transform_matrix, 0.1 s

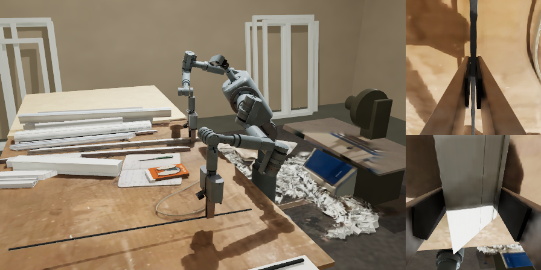R 438 -20 15, 0 1 -100, 26 -97 -1, 64. L 301 935 61, 3 2 -100, 37 -93 -1, 6. Base. Head 24 58. Camera 277 2141 830, 4 -94 -34, -100 -4 0
right matrix: 0.967 0.256 0.000 0.438 0.256 -0.967 0.009 -0.020 0.003 -0.009 -1.000 0.015; gripper: 0.064
left matrix: 0.927 0.373 0.027 0.301 0.373 -0.928 0.019 0.935 0.032 -0.007 -0.999 0.061; gripper: 0.006
base: 0.000 0.000 0.000
head: 0.423 1.011

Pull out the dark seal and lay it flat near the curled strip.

right gripper: 0.059
left matrix: 0.925 0.381 0.015 0.258 0.381 -0.925 0.007 0.940 0.017 -0.001 -1.000 0.047; gripper: 0.000
head: 0.425 1.010
